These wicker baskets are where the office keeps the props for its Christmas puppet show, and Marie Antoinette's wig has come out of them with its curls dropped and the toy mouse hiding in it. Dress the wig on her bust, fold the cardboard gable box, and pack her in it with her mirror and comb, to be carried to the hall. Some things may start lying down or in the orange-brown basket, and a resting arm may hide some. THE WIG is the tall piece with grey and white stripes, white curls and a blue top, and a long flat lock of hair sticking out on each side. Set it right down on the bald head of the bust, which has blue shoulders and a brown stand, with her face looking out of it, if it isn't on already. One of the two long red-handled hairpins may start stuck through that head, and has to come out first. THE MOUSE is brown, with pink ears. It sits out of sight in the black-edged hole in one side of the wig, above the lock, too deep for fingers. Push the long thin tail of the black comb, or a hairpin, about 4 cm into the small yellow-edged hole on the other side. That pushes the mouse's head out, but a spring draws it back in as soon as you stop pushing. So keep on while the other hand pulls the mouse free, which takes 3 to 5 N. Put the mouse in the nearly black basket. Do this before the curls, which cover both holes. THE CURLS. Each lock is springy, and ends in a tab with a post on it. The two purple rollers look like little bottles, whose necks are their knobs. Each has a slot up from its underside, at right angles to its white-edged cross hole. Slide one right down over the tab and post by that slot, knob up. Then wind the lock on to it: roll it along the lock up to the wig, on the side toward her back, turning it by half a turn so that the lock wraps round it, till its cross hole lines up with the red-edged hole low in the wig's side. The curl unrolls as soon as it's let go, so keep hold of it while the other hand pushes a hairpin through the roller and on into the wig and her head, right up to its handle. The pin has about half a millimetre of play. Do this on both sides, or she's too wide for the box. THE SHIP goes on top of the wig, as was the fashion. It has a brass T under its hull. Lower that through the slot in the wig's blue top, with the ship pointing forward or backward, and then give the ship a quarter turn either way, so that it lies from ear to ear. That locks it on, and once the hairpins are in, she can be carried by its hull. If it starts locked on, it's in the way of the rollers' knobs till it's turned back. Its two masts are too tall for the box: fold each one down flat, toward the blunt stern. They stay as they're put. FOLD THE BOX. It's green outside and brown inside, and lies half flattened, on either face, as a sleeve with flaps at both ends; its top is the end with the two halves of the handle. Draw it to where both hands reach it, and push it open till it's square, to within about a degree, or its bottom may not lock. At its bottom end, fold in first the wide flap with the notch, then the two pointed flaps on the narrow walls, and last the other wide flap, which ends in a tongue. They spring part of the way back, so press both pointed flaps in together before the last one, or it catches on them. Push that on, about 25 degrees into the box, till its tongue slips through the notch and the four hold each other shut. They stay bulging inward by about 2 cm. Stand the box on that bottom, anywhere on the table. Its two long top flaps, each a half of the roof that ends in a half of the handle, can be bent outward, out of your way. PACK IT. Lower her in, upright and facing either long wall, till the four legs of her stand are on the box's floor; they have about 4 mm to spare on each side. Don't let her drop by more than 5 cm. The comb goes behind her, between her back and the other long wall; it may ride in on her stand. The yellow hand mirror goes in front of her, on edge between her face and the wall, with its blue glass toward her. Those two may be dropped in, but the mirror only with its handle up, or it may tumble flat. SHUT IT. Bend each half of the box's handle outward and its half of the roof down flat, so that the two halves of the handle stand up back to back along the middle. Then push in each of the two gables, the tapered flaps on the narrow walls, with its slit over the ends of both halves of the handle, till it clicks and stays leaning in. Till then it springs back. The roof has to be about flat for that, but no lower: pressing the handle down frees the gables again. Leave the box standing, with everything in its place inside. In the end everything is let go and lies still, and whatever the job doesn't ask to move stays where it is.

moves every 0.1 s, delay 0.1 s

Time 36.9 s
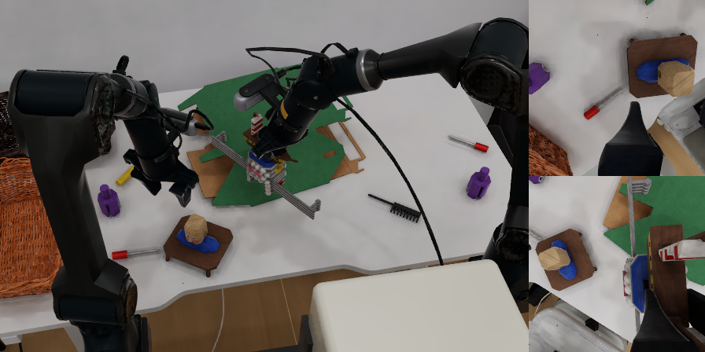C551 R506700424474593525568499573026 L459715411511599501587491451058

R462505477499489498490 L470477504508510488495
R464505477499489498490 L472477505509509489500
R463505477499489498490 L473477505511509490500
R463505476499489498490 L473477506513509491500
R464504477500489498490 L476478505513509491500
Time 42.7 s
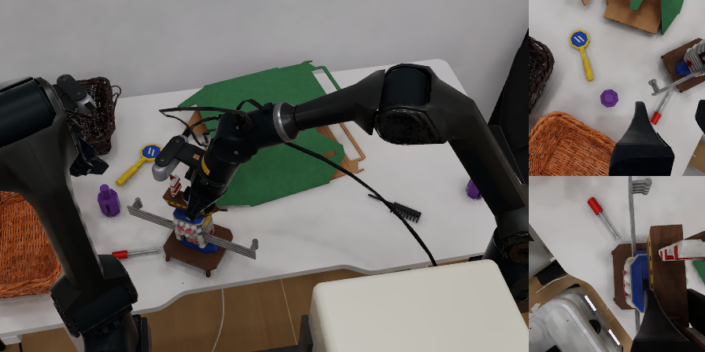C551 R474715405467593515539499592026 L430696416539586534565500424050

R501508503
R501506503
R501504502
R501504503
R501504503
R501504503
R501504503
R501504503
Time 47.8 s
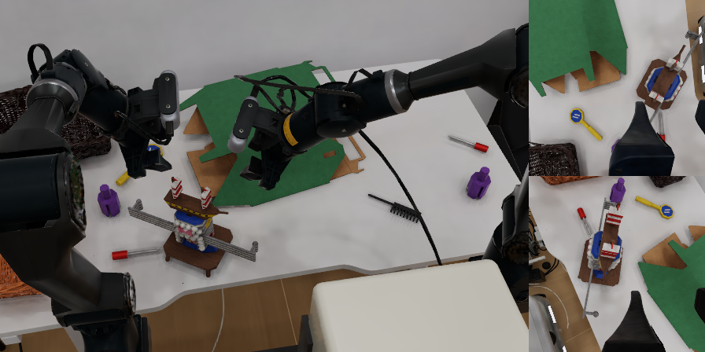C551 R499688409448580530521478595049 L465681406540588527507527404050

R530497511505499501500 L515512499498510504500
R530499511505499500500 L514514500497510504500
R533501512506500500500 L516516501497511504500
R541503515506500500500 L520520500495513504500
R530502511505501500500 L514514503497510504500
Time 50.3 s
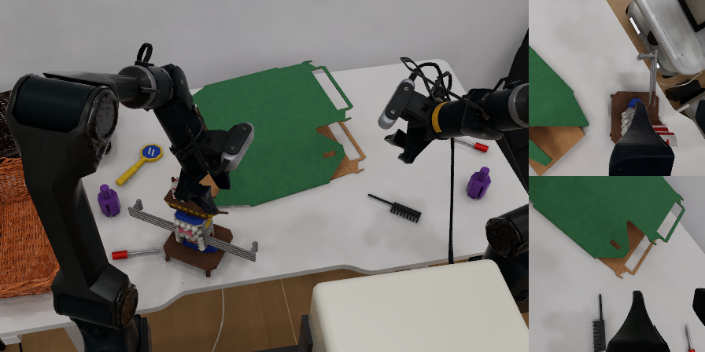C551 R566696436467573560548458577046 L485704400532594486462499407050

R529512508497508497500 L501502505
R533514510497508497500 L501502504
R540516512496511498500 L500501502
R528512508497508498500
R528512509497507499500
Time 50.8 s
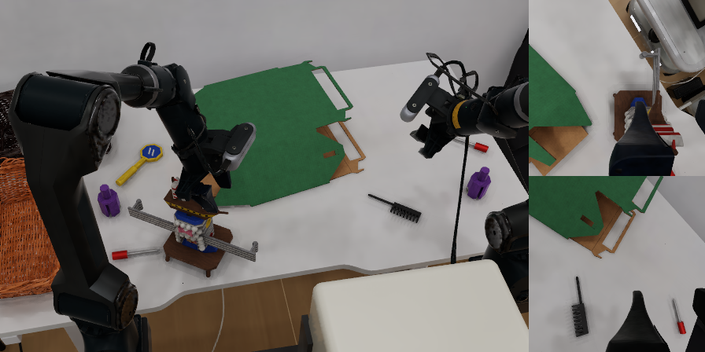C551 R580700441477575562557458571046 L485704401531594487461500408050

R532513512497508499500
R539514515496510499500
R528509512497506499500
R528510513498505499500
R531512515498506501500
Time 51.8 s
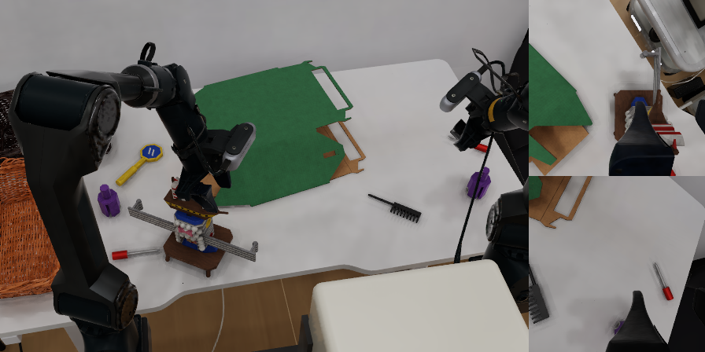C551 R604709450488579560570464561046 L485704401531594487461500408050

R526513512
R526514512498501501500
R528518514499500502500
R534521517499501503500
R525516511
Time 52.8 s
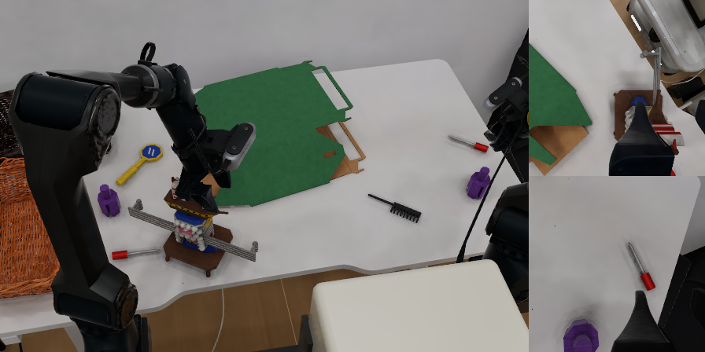C551 R627724461482579559574471561041 L485704401531594487461500408050

R516527511501494504500
R518530512501493505500
R513523507500495503500
R507520505500495503500
R504519505501495503500
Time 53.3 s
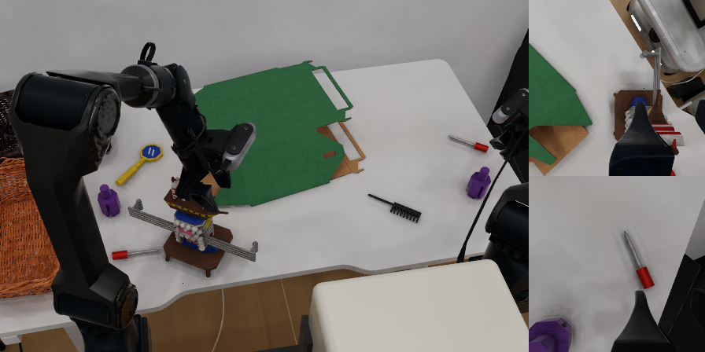C551 R632734465474577558571475566041 L485704401531594487461500408050

R503519505501495503500
R503517504501495502500
R503514503500496501500
R502511502500497501500
R503510502500497501500
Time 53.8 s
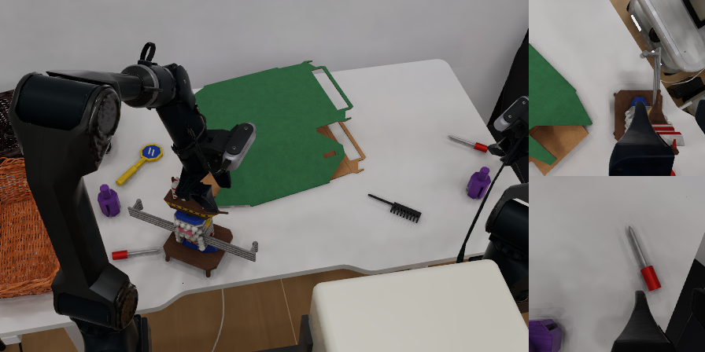C551 R633740467467575557568477569041 L485704401531594487461500408050

R502510501
R503510502500497501500
R502510501
R502507501
R502505500
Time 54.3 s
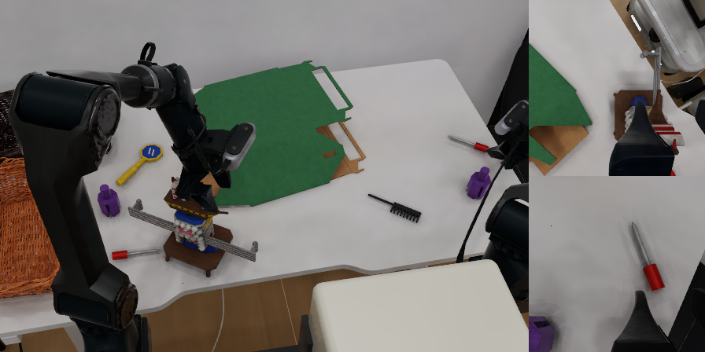C551 R633743467464574556566478572041 L485704401531594487461500408050

R502503500
R502502500
R501502500
R501502500
R502502500
R501502500
R501502500
R501502500
R501502500
R501502500
R501502500
R501502500
hold
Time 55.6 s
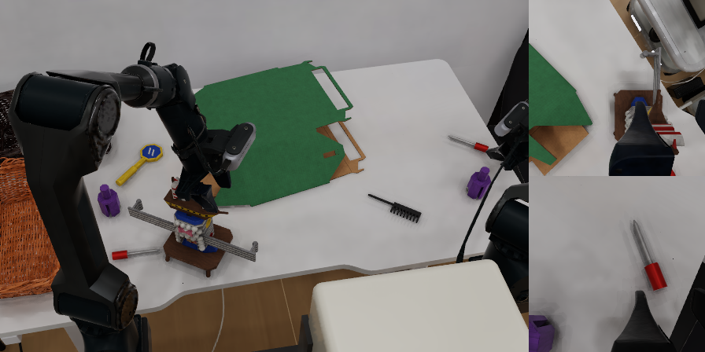C551 R633744467463574556566478572041 L485704401531594487461500408050

hold
hold
hold
R499508507500502500500 L502502500500500500475
R496516515500504500500 L503504499500501500475
R494518517500504500500 L504505498500501499462
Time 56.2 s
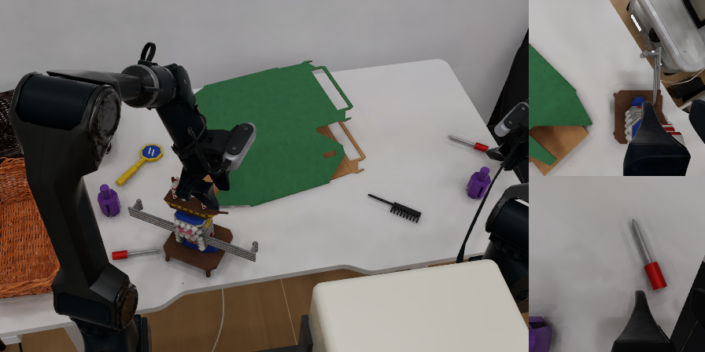C551 R634745468464574557567478571041 L485704401531594487461500408032

R493517516 L504506497500502499474
R493514513 L496506500500502500488
R494513512 L488505503
R497509507 L481505505
R498505504 L476505507
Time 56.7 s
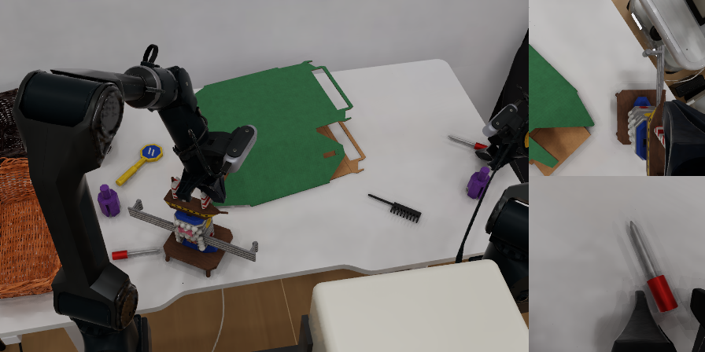C551 R631751474465574558569479569041 L485706402531594488460501408000

R499504501 L475506507
R499504500 L476507507
R499504500499500499460 L477509507498499500500
R499504500499500499460 L478511506498497500500
R499503500500500499473 L479514506497495501500
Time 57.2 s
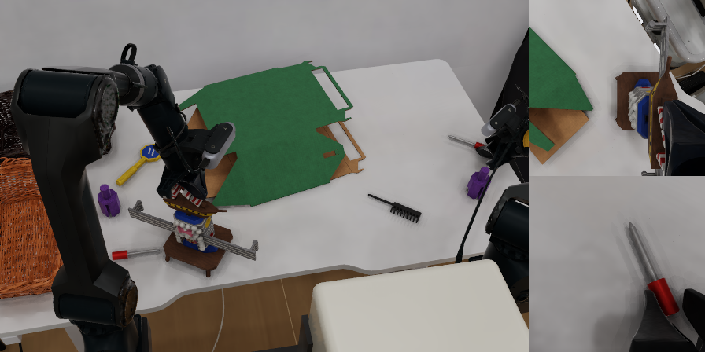C551 R631752474465574558569479569022 L476709406531594487462500408000

R499502500500500499484 L480518506497494501500
R499502500500500499484 L483517504498495502500
R498502499499500500484 L484515503499497503500
R498502499 L491509500
R498502499 L494507497
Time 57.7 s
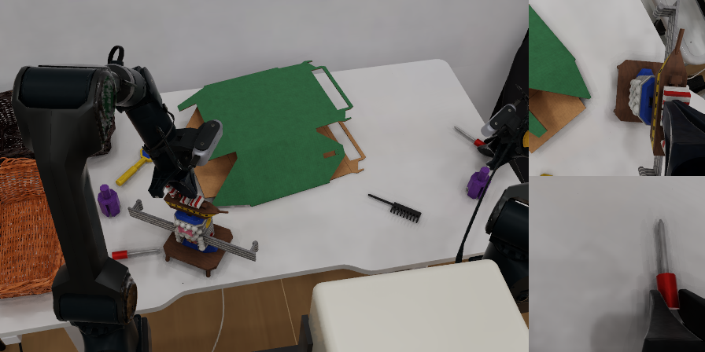C551 R631752475466574558569478569017 L472711408533594488468499405000

R498502499 L490500499
R498502499 L485493501
R498502499 L479492504499500502500
R498502499 L475492506498498501500
R498502499 L474496507498496502500
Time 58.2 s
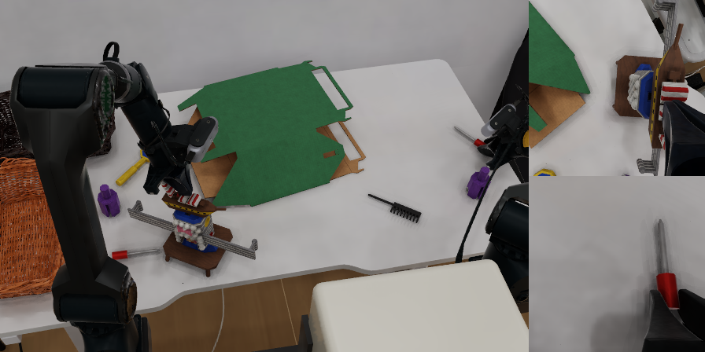C551 R631752475466574558569478569017 L469710409532594487468498405000

R499502499 L477499505498496501500
L482501503498497501500
L486501501
L489504500498498501500
L491507500
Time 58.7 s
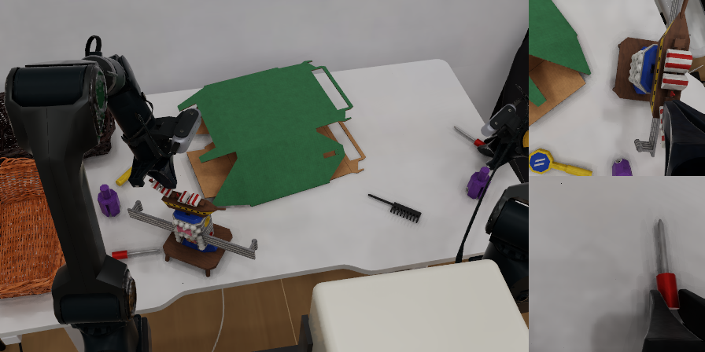C551 R631752475466574558569478569017 L463709412531594488473496404000

L493509499
L494511499499499500500
L494511499499498501500
L496509498
L496508497
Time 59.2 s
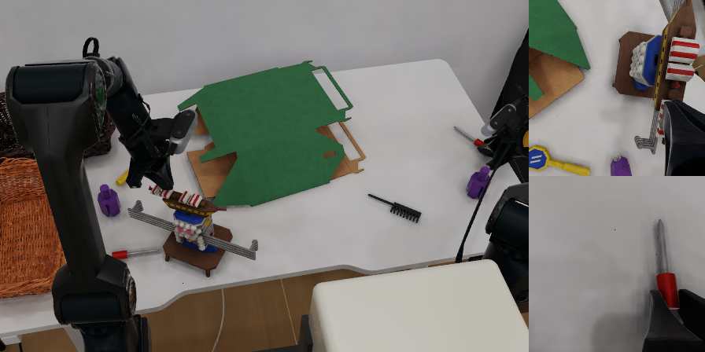C551 R631752475466574558569478569017 L461711413531594487475495403000

L496508497
L497508497
L496508496
L496507496
L497508496
L497508496
L496507497
L496508497
L497508497
L497507496
R499500500500500500514 L497492496500504500500
R499500500500500500510 L498478496502508500500
R499500500500500500507 L497473496502509500500
R497501500 L505478494505511504515
R495500502 L513488491508513508515
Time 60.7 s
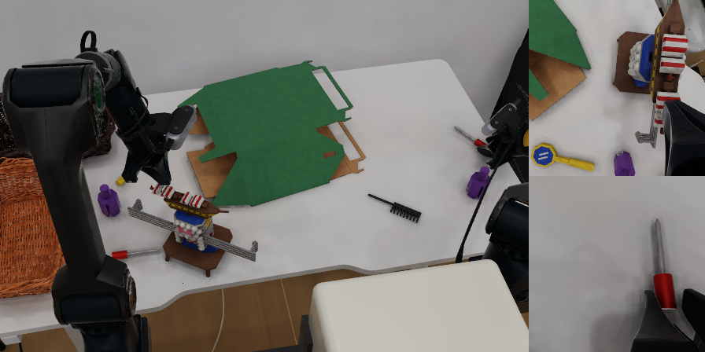C551 R632752475466574559569477568026 L460707413529595488470497405001

R495500502 L519500488508510512529
R495501502 L519507487507505513519
R496501501 L515510489506501513509
R496501500 L508506493504500508500
R497501500500499500474 L506504494503499507518
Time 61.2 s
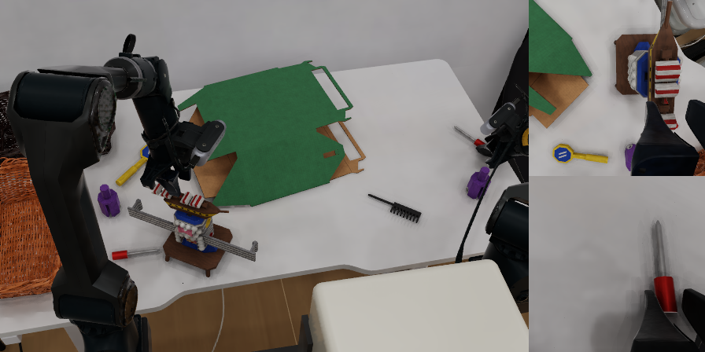C551 R631752475466574558569478568026 L468707409514599494459500409032

R497501500500499500474 L506503495503499506518
R498500500500500500484 L506504494503499506509
R498500500500500500484 L506504494503499505500
R498500500500500500484 L504503494503500505500
L505503494503500505500
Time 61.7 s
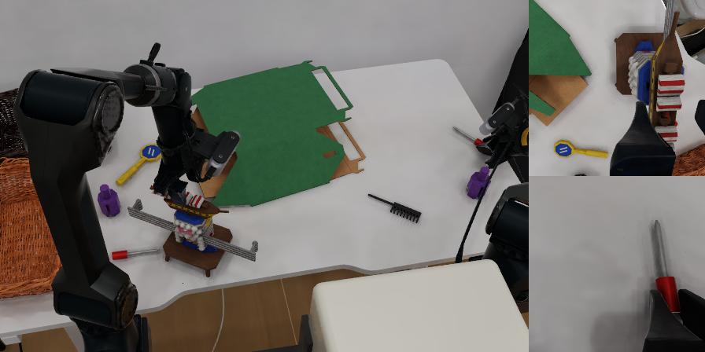C551 R631752476466574558569478569016 L471709408505600497460500408049

R498500500 L505503494503500505500
L503502495502500504500
L500501497
L498500497
L498500497
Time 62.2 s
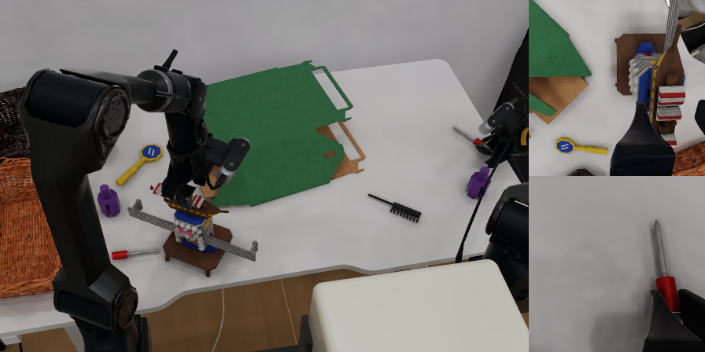C551 R631752476466574558569478568016 L473710407500600500460500408049

L499500497
L499500497
L499500497
L499500497
L499500497
L499500497
L499500498
hold
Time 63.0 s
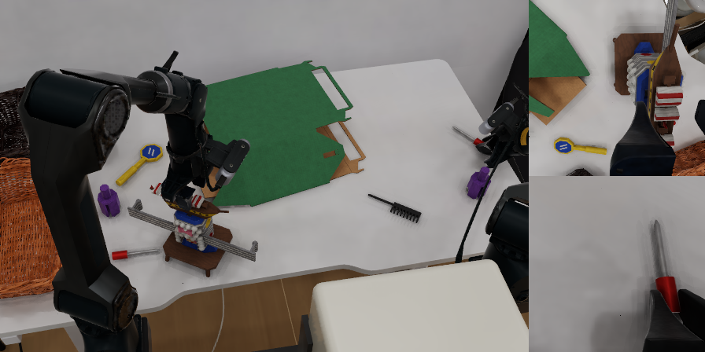C551 R631752476466574558570478568016 L472710407500600500460500408049

hold
hold
R497486499 L499505500
R495471499 L498511501
R494459501 L498516501
R486453506502498501490 L498518501
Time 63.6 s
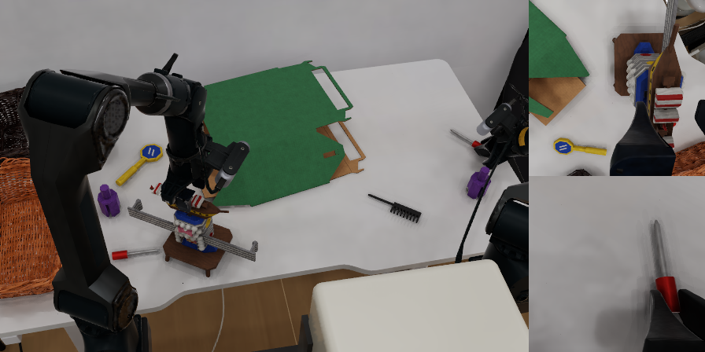C551 R628750473466576555569480570016 L472712406500600501460501408049

R478453508503498502490 L497518500
R470457507503498502490 L497517500
R478469507503499502490 L497513500
R477470505503499502490 L497509500
R474468504502499502490 L497505500
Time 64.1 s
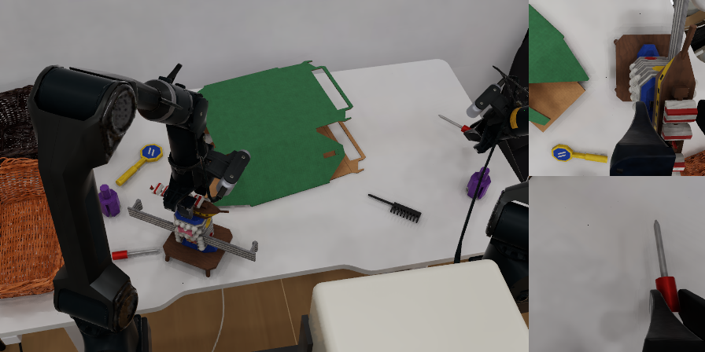C551 R619738473464577553566481573016 L473717407500600501460501409049

R469464503502499502490 L497504499
R477470506503500502490 L497504499
R475471503503499502490 L497504499
R472471500502499502490 L496504499
R467468499502499503490 L496504499
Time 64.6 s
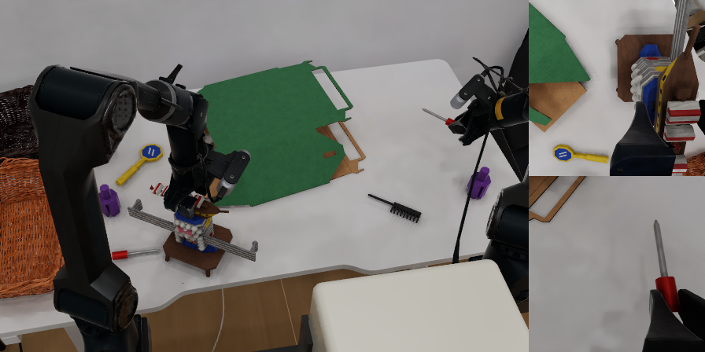C551 R608731471462578551564482575016 L473717407501600502460502409049

R475473502503500503490 L496504499
R473474500503499503490 L497504499498500500460
R471474497502499503490 L497504499498500500460
R466472495502499503490 L498503499499500500465
R474476498502500503490 L498502500499500500474
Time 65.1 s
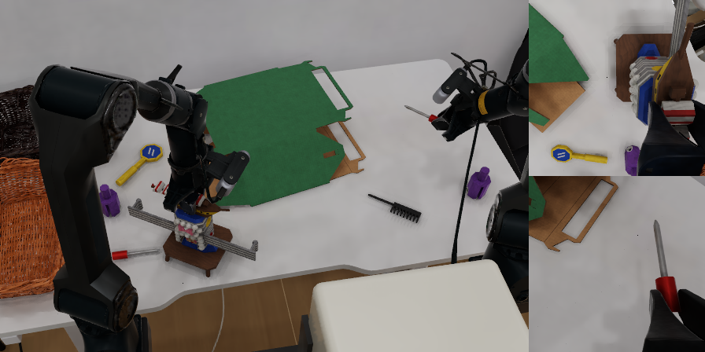C551 R596724467460578548561484577016 L472717407500600501460501408026

R473477496502500503490 L498502499499494500474
R470478493502500503490 L498502499499489500474
R465476490502499504490 L499502500499485500490
R473479495502499504490 L499502500499487500490
R473480494502499504490 L498502499499487500490
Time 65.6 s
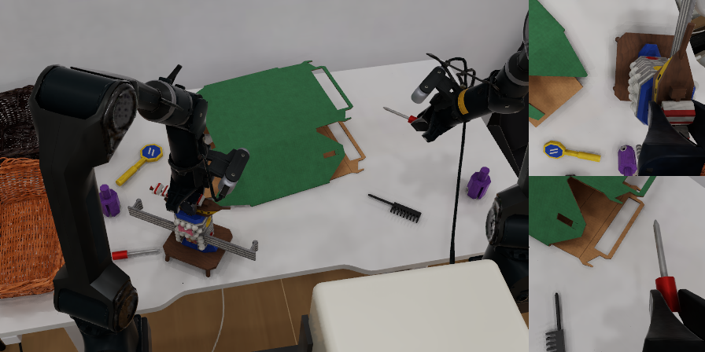C551 R583719462458579545558486580016 L472717407500600501468501405026

R471481491502499504490 L499502500499486500490
R466481486502499503490 L499502500499483500490
R473482492502500504490 L498502500499487500490
R473483491502500504490 L499502500499486499490
R470483489502500504490 L499501500500485499490
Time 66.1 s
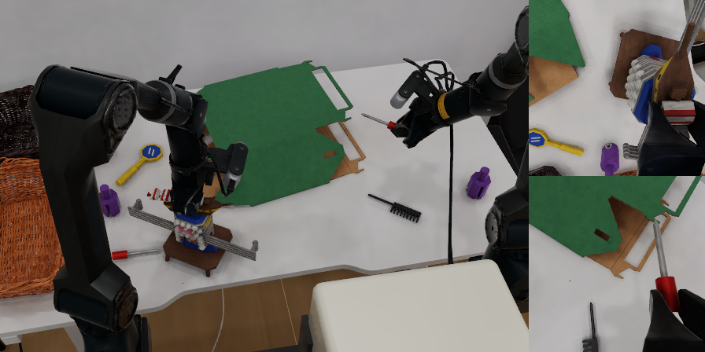C551 R571717455456579542555487582016 L472717407500600501484501401026

R465483485501499504490 L498502500499483499490
R472484491502499504490 L498502500499486500490
R472484490502500505490 L498501499499486500490
R469484487502500505490 L499501499499485500490
R464484483501499505490 L499501499499483499490
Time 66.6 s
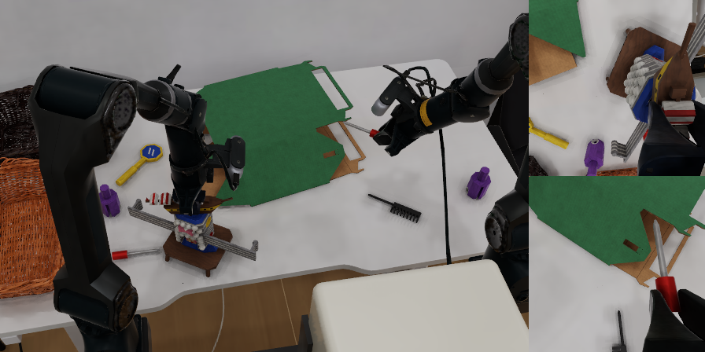C551 R561715447454580539553490584016 L472717407500600501502501400026

R472485490502499504490 L499501500499487499490
R472486489502499504490 L499501500499486499490
R469487486502499505490 L499501499499485500490
R464487481501499505490 L499501499499482500490
R472487488502499505490 L499501499499486499490
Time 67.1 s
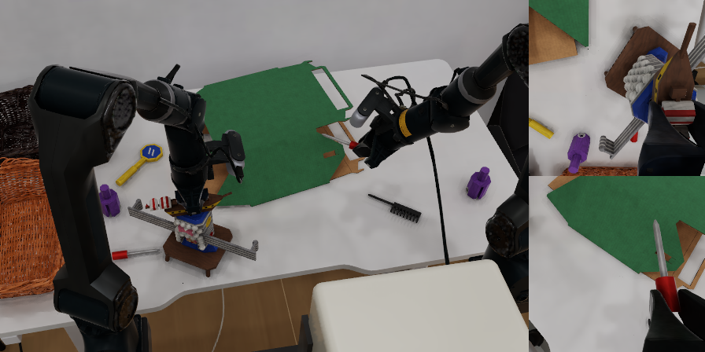C551 R549714438452580536551492586016 L472717407500600501520501402026

R473488488502499505490 L498501499499485499490
R470489485502499505490 L498501499499484500490
R468489483501499505490 L499501498499482499490
R467490481501499506490 L499501498499480499490
R466491479501499506490 L499501498499478499490
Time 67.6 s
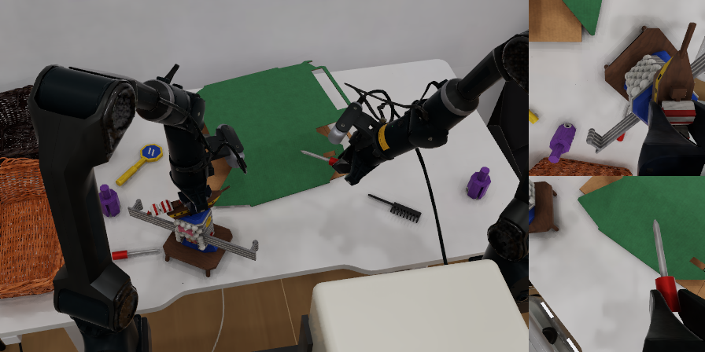C551 R539714428451581532547493588016 L472717408500600501539501408026

R473491485502499506490 L499501497498481499490
R473494484502500505490 L499501497498481499490
R472498480501499505490 L499501497498480499490
R474498484501499505490 L499501497499482499490
R473499482502500506490 L499501497499482499490
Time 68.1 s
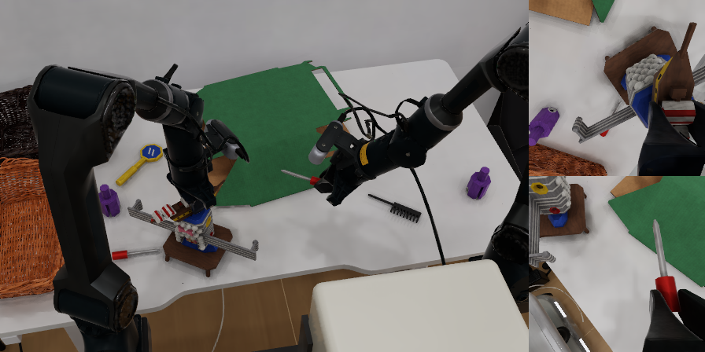C551 R530716417449581529544495590016 L471717408500600501560501420026

R470499480502500507490 L499501497499482499490
R468499478502500507490 L500501497498481499490
R469501477502500507490 L500501497498481499490
R469502476502500507490 L500501497499481499490
R469502478503500507490 L500501497499482499490
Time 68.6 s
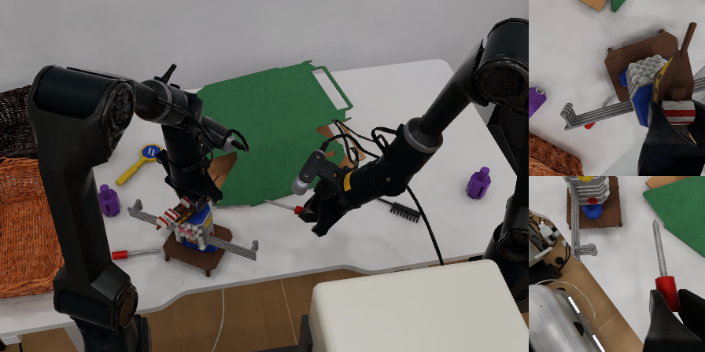C551 R522721403448582525540498591016 L471717408500600501576501435026

R474498488503501508490 L500501497499486499490
R474496492503502508490 L500501497499489499490
R474494494503502509490 L500501497499491500490
R474494494503502508490 L500501497499492500490
R476493497503502508490 L500501497499493500490
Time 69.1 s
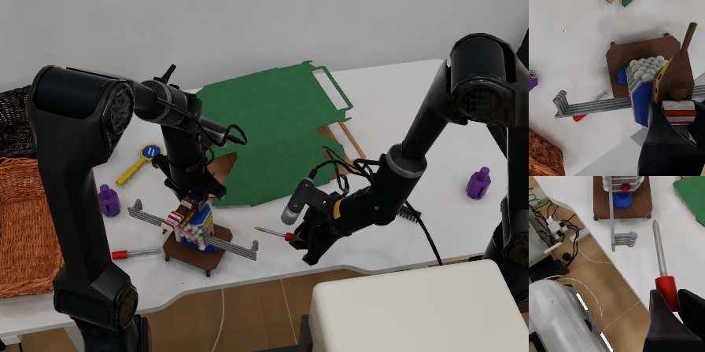C551 R518726393448582523538498593016 L471717407500600501585501448026

R477492499502502508490 L500501497499494499490
R478491501502502509490 L500501497499496499490
R478490502502502509490 L500501497499496500490
R478490502503503509490 L500501497499496500490
R478489502503502508490 L500501497499495499490
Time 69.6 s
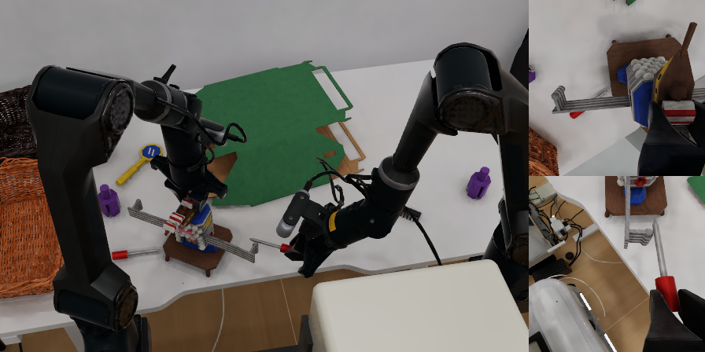C551 R516729389448582522537498593016 L471717407500600501588501452026

R479490502502503508490 L500501497499496499490
R480489504502503508490 L500501497499497500490
R482488506502502508490 L500501497499495500490
R482487508502502508490 L500501497499493499490
R482486509503502508490 L500501497499494499490
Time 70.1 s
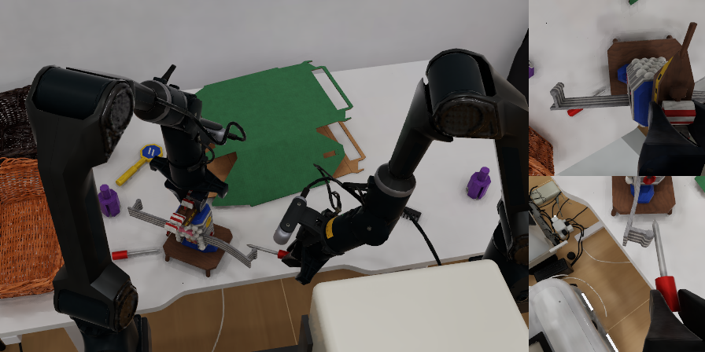C551 R515730387448582522537498593016 L471717407500600501590501456026

R482486509503503508490 L500501497499496500490
R482486509503503508490 L500501497
R482486509502502508490 L500501497
R482486509502502508490 L500501497
R482486509503502508490 L500501497
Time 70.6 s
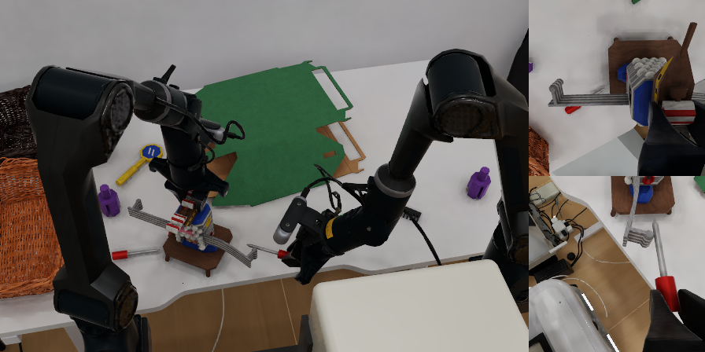C551 R515730387448582522537498593016 L471717407500600501591501459026

R483486510503502508490 L500501497
R483486510503502508490 L500501498
R483486510502503508490 L500501498
R483487510502503508490 L500501498
R483487510502503508490 L500501498
R483487510503502508490
R483487510503502508490 L500501498
R483486510503502508490
R483487509502502508490
R483487509502502508490
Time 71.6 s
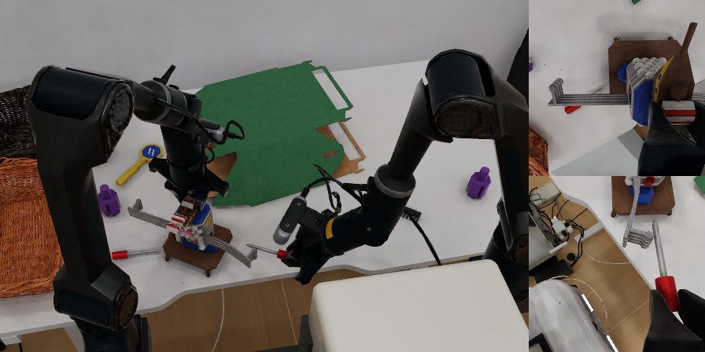C551 R515730387447582523537498593016 L471717407500600501592501460026

R483486509502502508490
R484487510502503507490
R484487510502503507490
R484487510502503507490
R483487510502503508490
R483487510502503508490
R484487510502503507490
R484486510502503507490
R484487510502503507490
R480483512502503508490 L500500499500500500525
R476479513503503509490 L500501499500500500525
R474478514503503509490 L500485500501498499520
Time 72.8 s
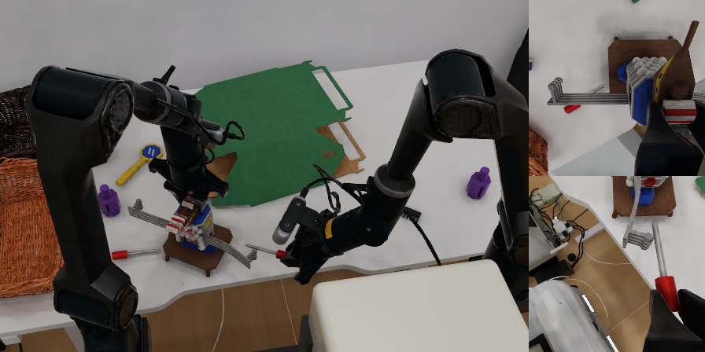C551 R514729387447582522537499593016 L471718406500600500592500460037

R474477514503504508490 L500468505503497498500
R476478514502504508490 L501461507504496497500
R474480515502504508490 L499459511508491495500
R473482516502504509490 L497459513511485493500
R470483517502504509490 L495461514512480492500
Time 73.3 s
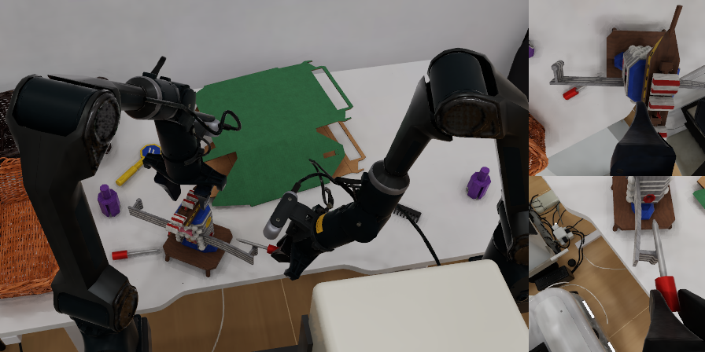C551 R509727388445580524538499592016 L470709405502600502594499466049

R471486518502505509490 L493464512511478492500
R472489518502505508490 L492471509508477492500
R473489518503505508490 L492475509506477492500
R477488516502504507490 L492481509504476492500
R482487514502503507490 L492484509503476492500
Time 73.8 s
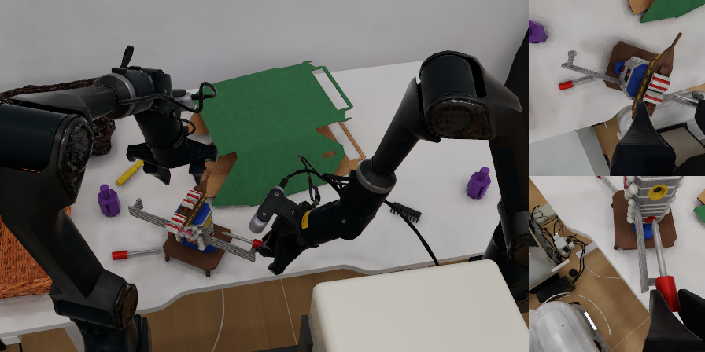C551 R503727391443578525540500592016 L468698407510599513599491495049

R485487512502503506490 L491489509502476492500
R487488511502503506490 L491492509501476493500
R487487510502503506490 L491495510499476493500
R487487511502503506490 L492496512499476493500
R487487511502503506490 L492498512498476493500
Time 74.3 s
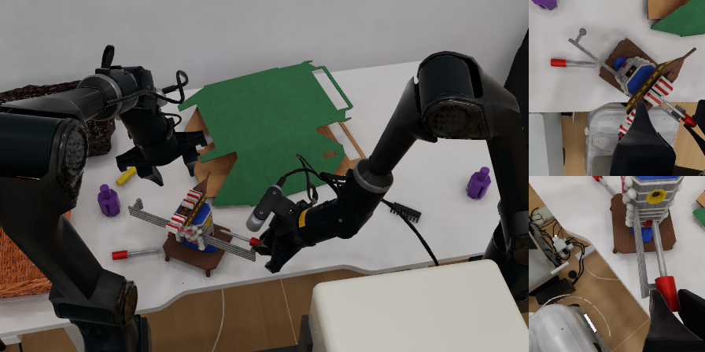C551 R502727392443578526541500591016 L465697407514598514594483529049

R487487511502503506490 L491501512497477494500
R487487511502503506490 L491505512496477494500
R487487511502503506490 L491508512495477495500
R487487511502503506490 L491511512494477495500
R487487511502503506490 L491514513493478495500
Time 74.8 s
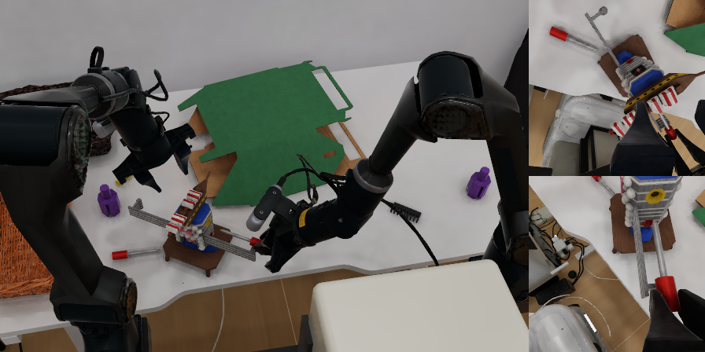C551 R502727392443578526541500591016 L462701407517598509579481559049

R489489509502502505490 L491517514492479496500
R490490509502502505490 L492520516492479496500
R490490508502502505490 L492521517492480497500
R490490508502502505490 L492521517493482498500
R490489508502502505490 L493517516494486498500
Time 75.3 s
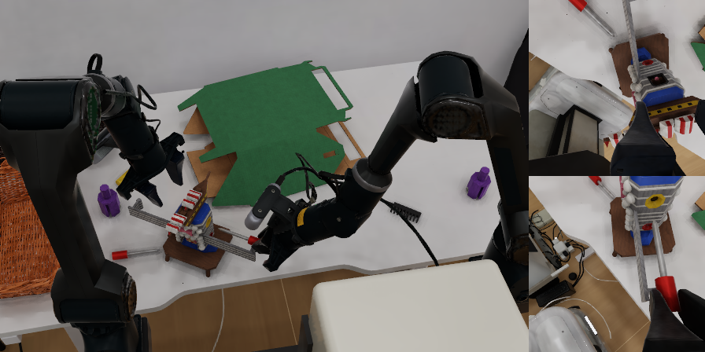C551 R501726392443578526541500591016 L460712407521598497557490581049

R490490508502502505490 L494513515496489499500
R490490508502502505490 L494510515498492499500
R490490509502502505490 L495508515499493500500
R490490509502502505490 L495506515500495500500
R490490508502502505490 L495505515501495500500
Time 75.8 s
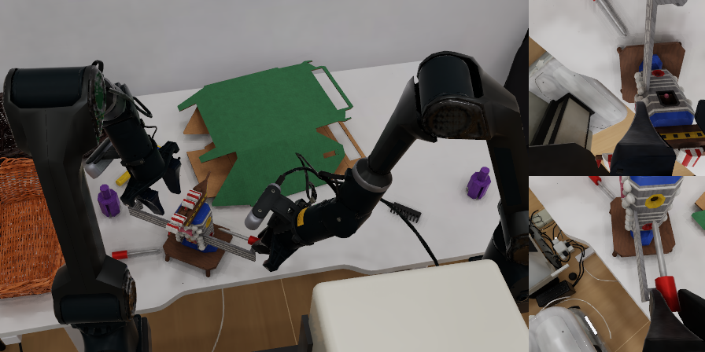C551 R501726392443578526541500591016 L459719408523597490546498589049

R490490508502502505490 L495502515502496500500
R490490508502502505490 L495502514502496500500
R490490508502502505490 L495503515501496500500
R490490508502502505490 L495503515501496500500
R492491507502502504490 L496500514502497500500
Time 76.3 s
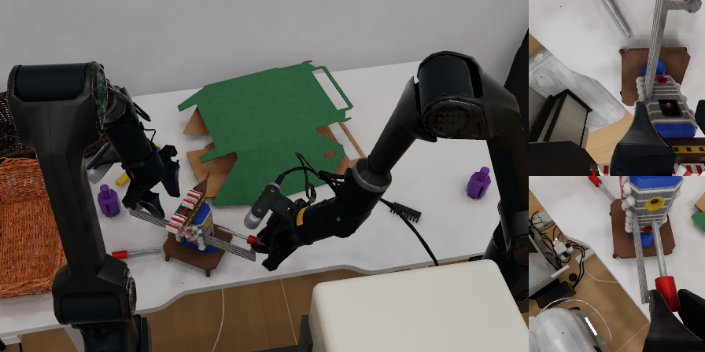C551 R501726393442577527542500591016 L458722408524596487541502591049

R495493505501501503490 L496498513503499501500
R497496503 L496496513503499501500
R498497502 L496496513504500501500
R498497501 L496496513504500501500
R498497501 L496497512503500500500
